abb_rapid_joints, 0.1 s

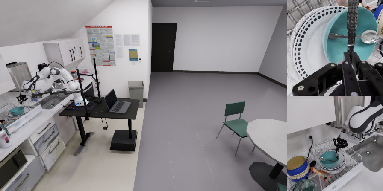R joints 6 29 19 -104 18 155 37, 669 334 222, 26 43 -87, 45 74 50, 11. Camera -1224 1974 1231, 6 -89 -45, -100 -6 0
MoveAbsJ [6.4,28.6,19.5,-104.4,18.3,154.9,36.7], vmax, fine, tool0;
g_MoveTo 11.1;

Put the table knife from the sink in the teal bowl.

MoveAbsJ [8.6,29.5,17.7,-102.1,16.6,153.9,40.5], vmax, fine, tool0;
g_MoveTo 0.4;
